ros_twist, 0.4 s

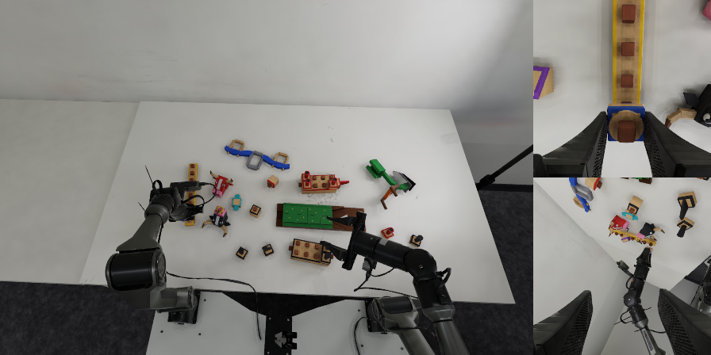R 169 -113 259, 45 77 -44, -85 23 -47, 60. L 271 334 59, 14 2 -99, 12 -99 0, 30. Camera -81 34 996, 48 3 -88, 4 -100 -1

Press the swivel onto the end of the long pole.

right_twist: {linear: {x: 0.000, y: 0.000, z: 0.000}, angular: {x: 0.00, y: 0.00, z: 0.00}}
right_gripper: {position: 0.060}
left_twist: {linear: {x: 0.000, y: -0.003, z: -0.025}, angular: {x: 0.00, y: 0.00, z: 0.00}}
left_gripper: {position: 0.000}
